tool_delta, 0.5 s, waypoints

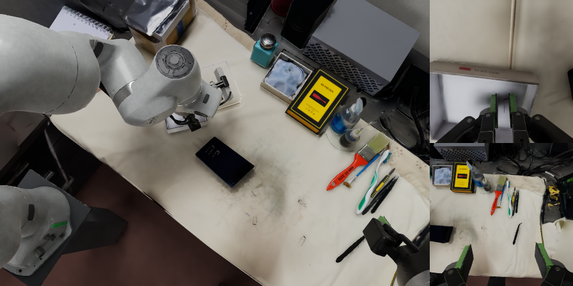R 299 609 -20, 25 88 40, 86 0 -52, 87. L -72 980 286, 1 100 0, 40 0 -92, 18. Camera 997, 0 98 21, 100 0 0

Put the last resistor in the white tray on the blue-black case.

L501504495500500500500
